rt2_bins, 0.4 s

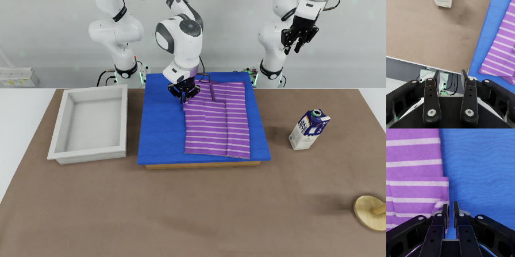R 367 -80 133, -2 -9 -100, 0 -100 9, 12. L 274 345 319, 0 -1 -100, 25 -97 0, 42. Camera 1051 -45 882, -58 1 -81, 0 100 1

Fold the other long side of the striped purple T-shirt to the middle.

0 128 118 126 136 128 129 255 128 128 128 128 128 128 134
